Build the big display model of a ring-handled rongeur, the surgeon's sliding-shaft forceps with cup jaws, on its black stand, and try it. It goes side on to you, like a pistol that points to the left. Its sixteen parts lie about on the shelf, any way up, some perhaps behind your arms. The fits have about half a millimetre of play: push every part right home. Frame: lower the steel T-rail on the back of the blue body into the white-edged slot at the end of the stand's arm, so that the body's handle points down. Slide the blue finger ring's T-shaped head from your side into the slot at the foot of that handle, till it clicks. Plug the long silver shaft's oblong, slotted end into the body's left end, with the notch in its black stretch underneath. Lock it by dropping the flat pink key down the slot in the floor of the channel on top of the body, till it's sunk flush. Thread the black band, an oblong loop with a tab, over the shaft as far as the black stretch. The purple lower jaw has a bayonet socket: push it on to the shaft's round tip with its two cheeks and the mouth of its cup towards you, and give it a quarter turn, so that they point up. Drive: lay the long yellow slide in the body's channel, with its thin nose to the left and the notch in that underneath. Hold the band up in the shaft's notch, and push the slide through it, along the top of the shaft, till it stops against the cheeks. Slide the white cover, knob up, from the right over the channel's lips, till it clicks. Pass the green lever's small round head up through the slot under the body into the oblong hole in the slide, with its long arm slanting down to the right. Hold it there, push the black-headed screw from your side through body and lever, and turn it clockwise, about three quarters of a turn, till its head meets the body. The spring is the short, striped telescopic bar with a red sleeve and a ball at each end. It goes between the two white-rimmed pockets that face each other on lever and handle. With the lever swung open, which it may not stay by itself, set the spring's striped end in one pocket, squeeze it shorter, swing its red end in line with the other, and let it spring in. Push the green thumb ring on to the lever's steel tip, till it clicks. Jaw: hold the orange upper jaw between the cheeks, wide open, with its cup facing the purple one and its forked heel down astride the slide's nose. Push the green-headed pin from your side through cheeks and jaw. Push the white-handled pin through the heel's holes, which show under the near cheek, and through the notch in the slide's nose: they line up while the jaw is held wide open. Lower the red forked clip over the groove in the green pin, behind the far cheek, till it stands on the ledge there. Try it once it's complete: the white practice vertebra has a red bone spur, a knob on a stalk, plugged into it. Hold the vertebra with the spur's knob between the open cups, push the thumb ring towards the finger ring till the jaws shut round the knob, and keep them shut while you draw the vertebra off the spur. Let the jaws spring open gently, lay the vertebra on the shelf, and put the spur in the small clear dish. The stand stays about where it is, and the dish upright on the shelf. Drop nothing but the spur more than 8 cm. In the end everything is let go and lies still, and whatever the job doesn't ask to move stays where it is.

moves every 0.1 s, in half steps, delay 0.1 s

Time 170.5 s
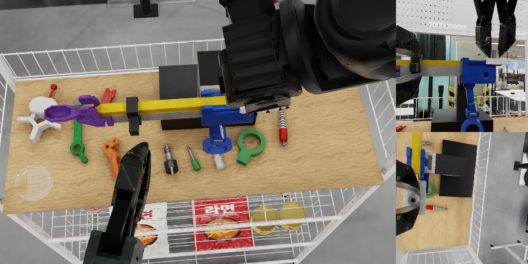C565 R520638328514592538598481511021e583557268 L481644312519496598501600504024e408628200

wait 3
R500500498499502508500
R500502496499504514500
R502502496498506518500
R501502494498506520500
R499502494498506518500
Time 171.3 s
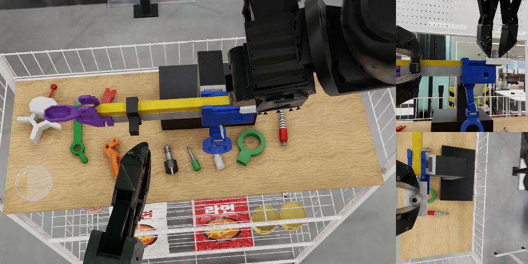C565 R520638328506593536599491508021e588558267 L481644312519496598501600504024e408628200

R495502493499504514500
R488502497499500508500
R486500499
R484500501
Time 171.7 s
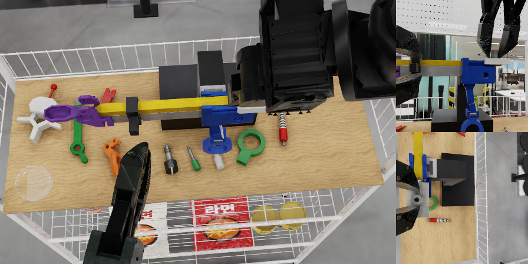C565 R519639327499593536600499506021e592560266 L481644312519496598501600504024e408628200

R488500499
R494500499
Re500510502
Re500510502
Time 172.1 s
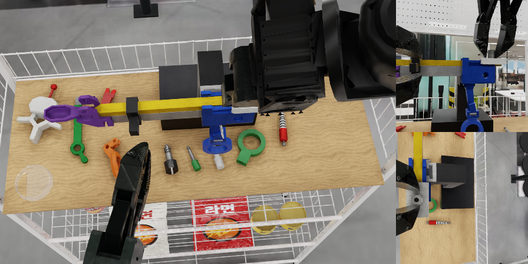C565 R517639327499593536600499506021e591560266 L481644312519496598501600504024e408628200

hold
hold
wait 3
R496498502
R490498501
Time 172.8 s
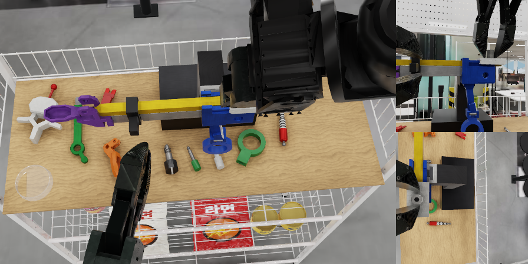C565 R517639327499593536600499506021e591561266 L481644312519496598501600504024e408628200

R486500499
R484500497
R482500496
R482500496
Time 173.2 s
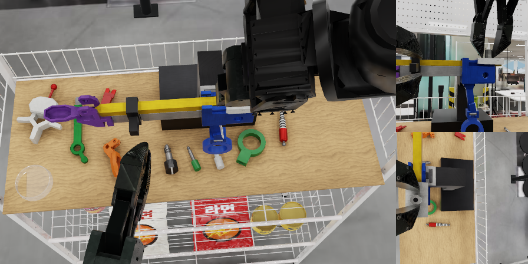C565 R515639327499593536600499506021e590561267 L481644312519496598501600504024e408628200

R488500497
R494500497
R496500498
R496500498
R496500498
R496500498
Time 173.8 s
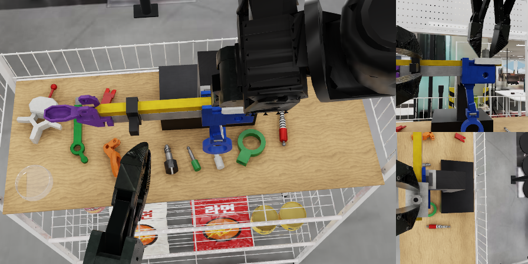C565 R514639327499593536600499506021e588561267 L481644312519496598501600504024e408628200

hold
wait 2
R492500499
R486500499
R490500499
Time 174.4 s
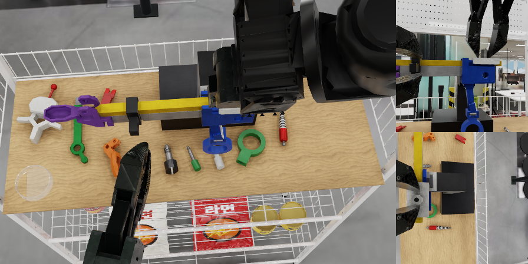C565 R513639327499593536600499506021e588561267 L481644312519496598501600504024e408628200

R494498501500502500500
R490498501
R490500501
R496500502
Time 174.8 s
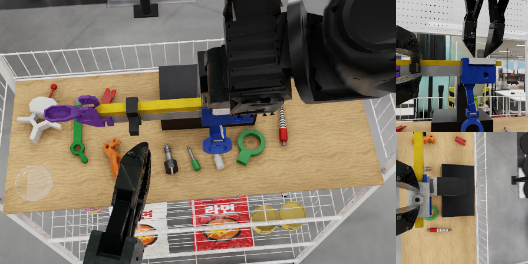C565 R511639326499594535600499505021e586561268 L481644312519496598501600504024e408628200

hold
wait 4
R503484494 L494504499497498494500
R505466488 L490508501495494486500
R505452484 L484510503492492475500
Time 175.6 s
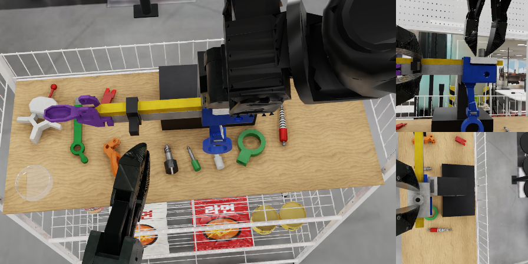C565 R511637325499594535600499505022e586561267 L480645312518497598504600503024e408629199

R505452488 L480514502489490469500
R508472495 L476514504489488467500
R508488501 L476514504489486465500
R510498501 L474516504489486465500
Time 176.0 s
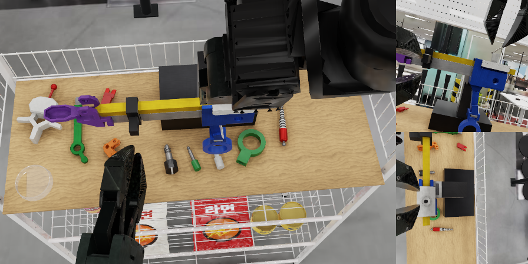C565 R510630323498594535600500506022e588558267 L476648312510502599526597496024e410631195

R510498503 L474516504489486463500
R510498503 L471516506487486463500
R508500503 L471516506487486465500
R506500503 L471518507489486465500
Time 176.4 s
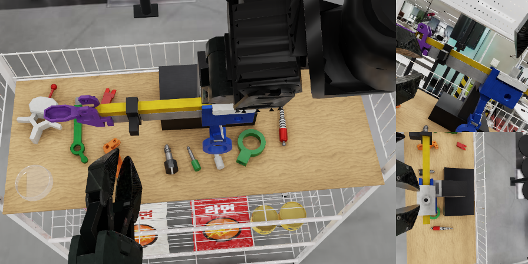C565 R511630323498593535600500506022e588557266 L472652313503509600548588491024e414634190

L471522509489486465500
L465528515489486465500
L464532519489486465500
L460540525489486465500
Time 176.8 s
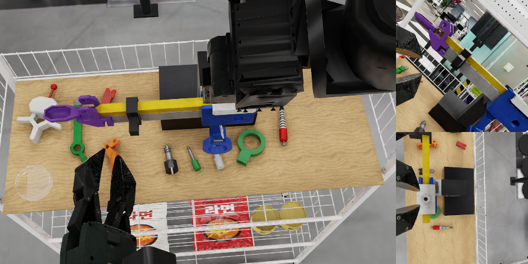C565 R511630323499593535600499505022e588557266 L466658315497519598572569489024e419638185

L461542527489486463500
L459548531489484465500
L461550533489486465500
L459552535489486465500
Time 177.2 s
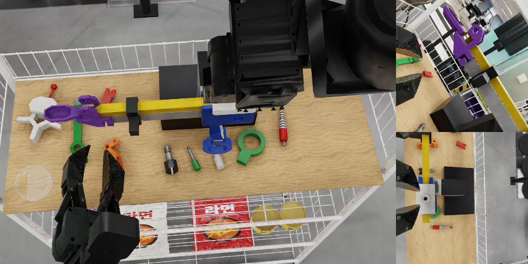C565 R511630323499593535600499505022e588557266 L459667321494528596588547492024e426641183

L457550536489484465500
L461548537489486465500
L463542533491488469500
L470528523496490480500
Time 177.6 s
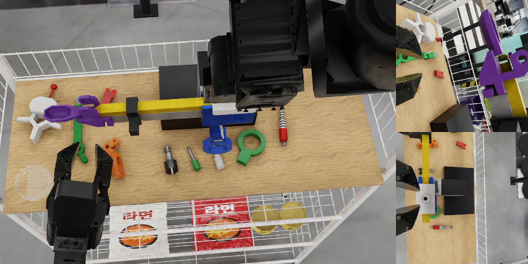C565 R511630323499593535600499505022e588557266 L452677327493537593597523498024e432643186

L478524518495492484500
L484524517495494484500
L482520517495494484500e494498520
L487518513495494488500e488496517
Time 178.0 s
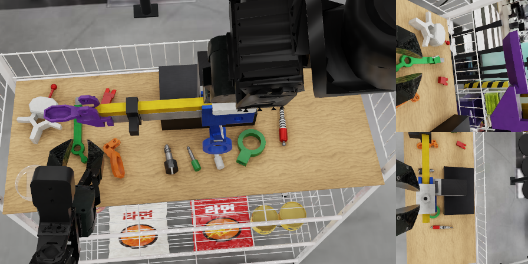C565 R511630323499593535600499505022e588557266 L448682331494541591600510502024e435644189

L487510511499496494500
L495510510499498492500
L493512507497498492500
L491510509499496492500
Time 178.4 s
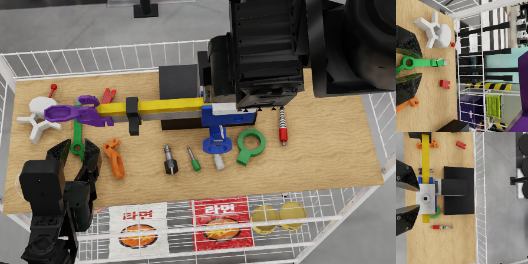C565 R511630323499593535600499505022e588557266 L446685332494543590600503505024e434644191

L491510509499496492500e489496513
L495510508499498494500e483494513
L493502505
hold
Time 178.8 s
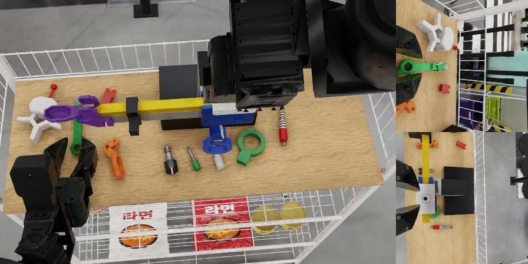C565 R511630323499593535600499505022e588557266 L445686334494544590600499507024e432643193

hold
hold
L501506512
L500510522
L502512524
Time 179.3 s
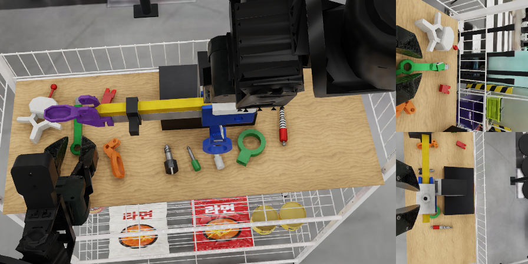C565 R511630323499593535600499505022e588557266 L445687335494544589600499507024e432643194

L500510518
L501508514
L501506514e490494519
L503506514498500498500e488492521
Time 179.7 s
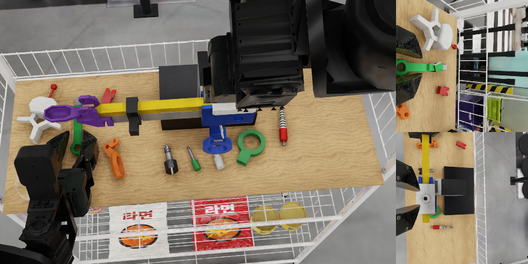C565 R511630323499593535600499505022e588557266 L444689339494544589600499507024e433643198

L499508514
L501506514
L501504508500500500475
L504500504500500500475
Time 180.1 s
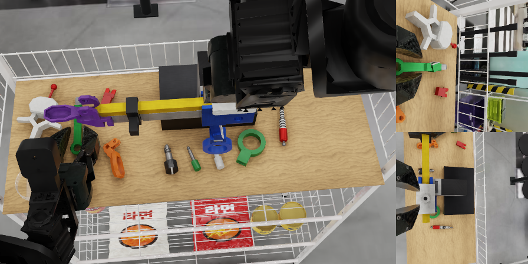C565 R511630323499593535600499505022e588557266 L444690341494545589600498507021e432642201

L504500500500502500483
L502500500500502500486
L502500500500500500486
L502500500500500500486
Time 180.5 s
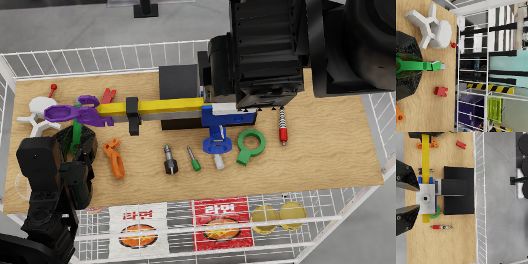C565 R511630323499593535600499505022e588557266 L444690342495545589600498507014e432642202

hold
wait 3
R498502496502494496505 L500480496
R497506494505488494505 L503458492
R491510485507476491500 L518446478497512492490
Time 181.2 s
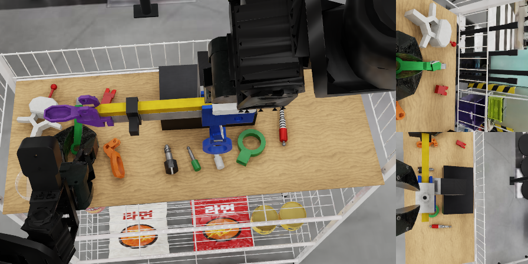C565 R512630324500593537600498507023e588557266 L445688341495546589600498507014e431642201

R488512481509470487500 L537450465491522485490
R489508485507480493500 L520468476495514492490
R487508485507478493500 L528474476493518489490
R489510483511470487500 L544484462485526485490
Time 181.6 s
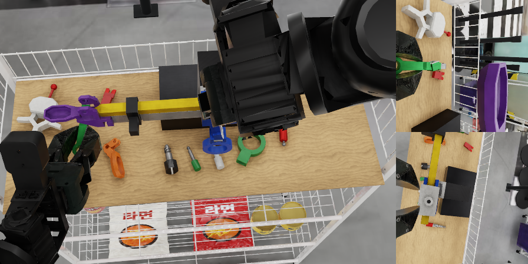C565 R511632321500591542597490523026e587556266 L451681335509550586599491495014e425640198

R486514479512466483500 L544472460487528483490
R484514477511464485500 L550470460488530481490
R484514478511464485500 L548472458485530483490
R486514477511464485500 L546470460485530483490
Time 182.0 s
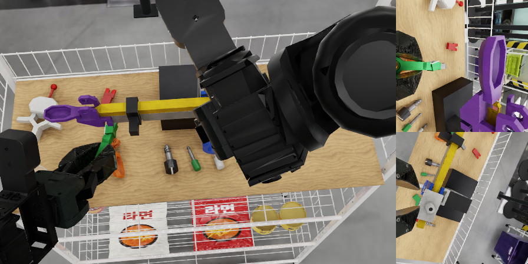C565 R509634319499586550587476543026e586555266 L462678326534557575594476476014e419636198

R486514477511464485500 L548472462487530483490
R486516477511464485500 L546474462487528483490
R484518477512464483500 L548478458485528483490
R486520475512464483500 L548478458483530482490
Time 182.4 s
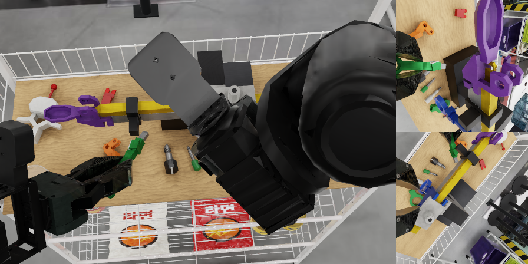C565 R507637316495582557571463560026e585554266 L472673317556558559583461460014e414632202

R486522475511464485500 L548478460483530482490
R486526475511464485500 L546478460486530481490
R486530475512464483500 L546482460485528483490
R486534473512464483500 L542484462485526485490
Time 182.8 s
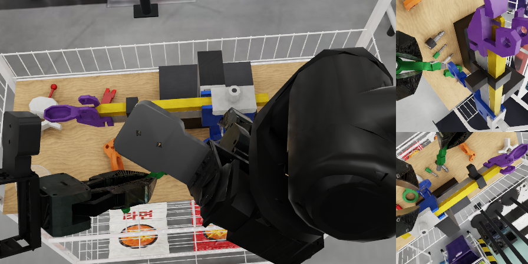C565 R505640313489576564550449570026e584554267 L483668308575554538566445448014e411628209

R487538471510464483500e493524505 L537484471489522487490
R487540471510464483500e495528506 L526490478491516491490
R485540471509464485500 L511496489496508496490
R487540471509464485500
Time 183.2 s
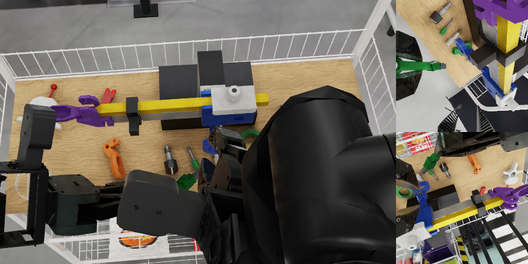C565 R503646310481571567524437574026e582557268 L489666302583550523553437444014e411626214

R489542471510466483500
R489542471510466483500
R489542471510466483500e492522503
R492538473509468485500e496522504
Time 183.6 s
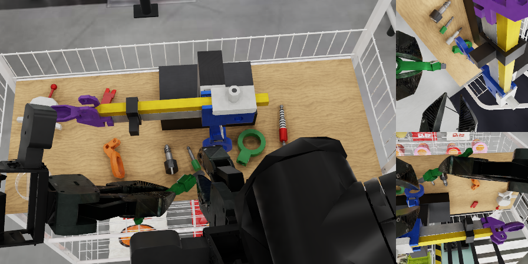C565 R500652307474568568502430571026e580559268 L489666302584550522553436444014e411625214

R492530475503478490500
R494526479503482492500
R493520485505484492500
R495520484503484492500
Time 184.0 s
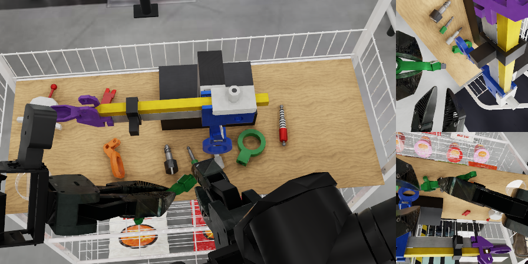C565 R499657304467566567485426565026e579562269 L489666302584550522553436444014e411625214

R493516485503484492500e498514502
R497512488502490496500e502518502
R497514486500492496500
R493514489503488494500
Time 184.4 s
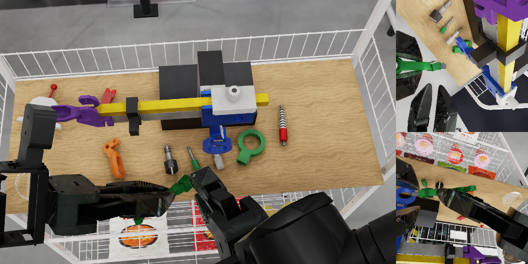C565 R498660303464566566475425561026e579563269 L489666302584550522553436444014e411625214

R495514488503490494500
R497508490e502512500
R497504494e506512501
R497504492
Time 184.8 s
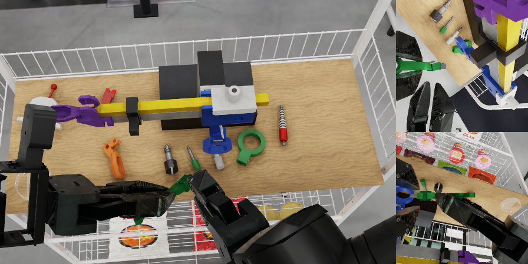C565 R498661302463565566470424558026e578564269 L489666302584550522553436444014e411625214

R497502494
R497502494
R499502494
R498502496
hold
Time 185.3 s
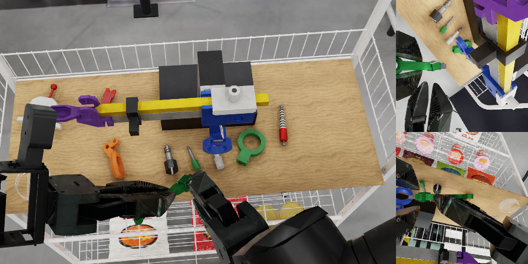C565 R498662301462566566470424558026e578565269 L489666302584550522553436444014e411625214

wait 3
R495510510
R490518517498498498500
R492520517
R497514516e500518500
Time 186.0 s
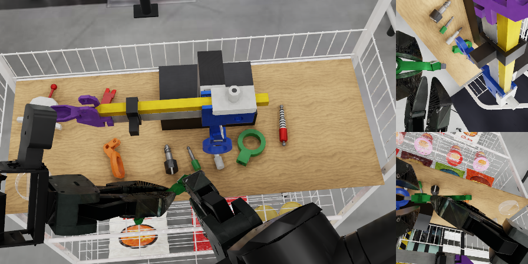C565 R496664303462567564469425559026e577566269 L489666302584550522553436444014e411625214

R495512514e504522500
R495512510
R495508512
R495508512
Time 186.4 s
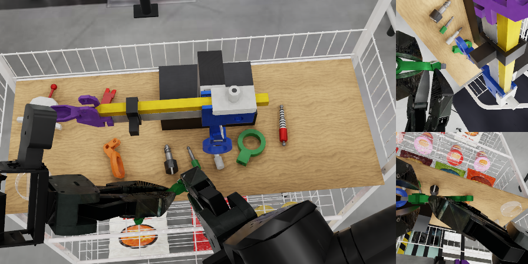C565 R495666305463567564469426559026e577569270 L489666302584550522553436444014e411625214

R495512510
R497508506e506520501
R500504502500500500474e508516499
R502500500500502500474
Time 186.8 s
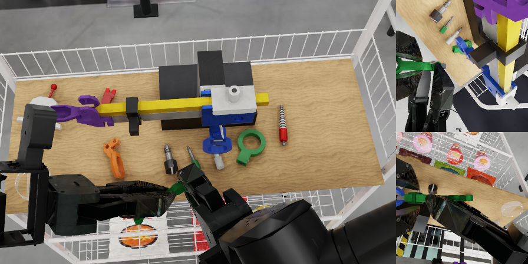C565 R494668307462567564468425558026e576570270 L489666302584550522553436444014e411625214

R500500500500500500482
R500500500500500500483
R500500500500500500483
R500500500500500500483
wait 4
L500500502500500500514
L500500502500500500510
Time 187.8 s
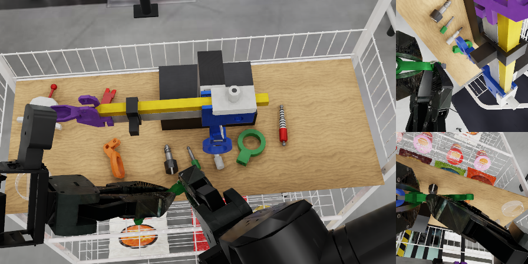C565 R494668307463567565469425559018e577571270 L489666301584550522553436444014e411625214

L500500500500500500508
L502500498
hold
hold
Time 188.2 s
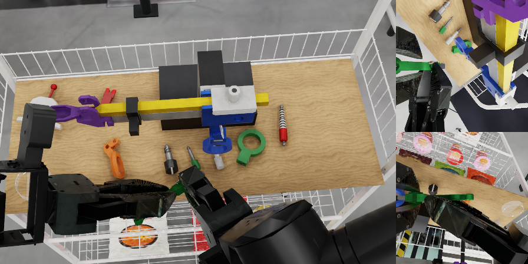C565 R494668307463567565469426559018e577571270 L489666302584550523553436444022e411625214

hold
R516506501494500503490 L480490494
R530512501487502507490 L461478491
R556518505481506510490 L466476499505488508500
R564522502477506514490 L485482509509478515500
R550516504485504509490 L502488502507486509500
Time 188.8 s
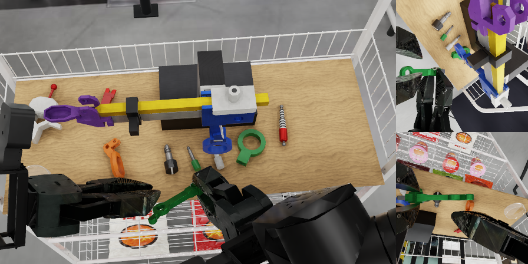C565 R501671306459571557474431567018e587570268 L484662302580553529559440446022e408625211

R548516502485504509490e564506480 L509494509507484509507
R554520499479504512490e579508469 L517500516509476513507
R562524503481506510490 L523498508509482511506e522524482
R558522505479506512490 L521498512509480513500e522522482
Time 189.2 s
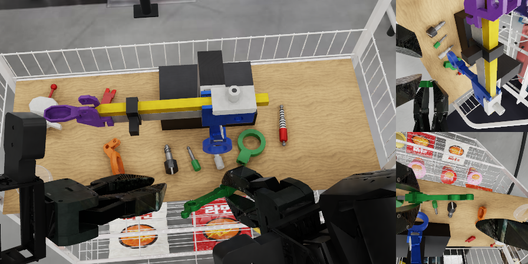C565 R512675307455575549481439577018e601570263 L486662304570557542571448452027e414631207

R564524508473506516490 L522502520511472517500
R553516515483506509490 L525498508507482509500
R544512522481506508490 L523496510509482511500
R538510519473504514490 L520500522512472519500
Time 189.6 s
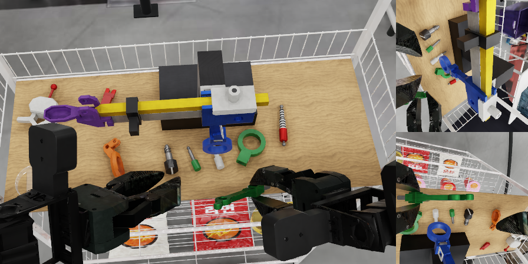C565 R521679307450578538488451586018e612571257 L489662308556561556583459462029e421636204

R546510542469506513490 L537500515515470517500
R530508545467504513490 L535500517515470517500
R511494561469504513490 L529510515515470517500
R494488568469502511490e462534523 L527516512515472517500e536514481
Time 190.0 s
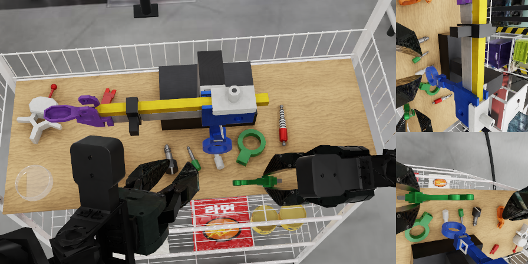C565 R527681313443580519494472596018e613574256 L492662313532560573595475479029e433642200

R486484569471500509490 L518534506515472517500e520510476
R482484567471500509490 L510544503517472518500
R487488555477500508490 L500566496519474516500
R492492543486502505490 L497570494519476514500
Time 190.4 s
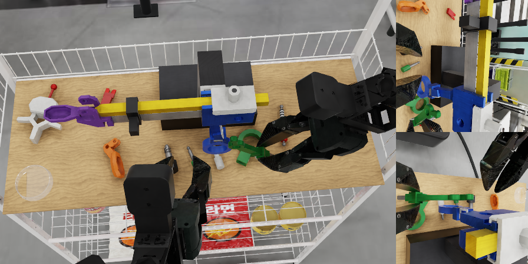C565 R524678324437578500493494600018e603580261 L493667317506551586599489499029e439645196

R500496524494502503490 L497558490509486509500
R497496512 L499546492507488507500e500500496
L488538499509486507500e498500504
L492544495507490507500
